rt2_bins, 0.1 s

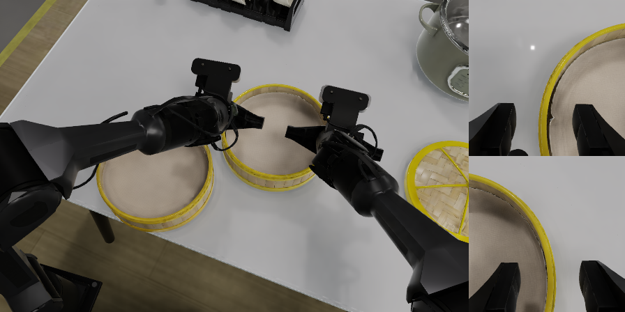R 416 -75 84, 62 2 -78, 4 -100 0, 40. L 408 129 88, 62 3 -78, 6 -100 0, 40. Camera 17 -22 737, 42 14 -90, 32 -95 0

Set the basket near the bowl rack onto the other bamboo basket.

0 128 128 126 128 128 128 141 128 128 126 128 128 128 139
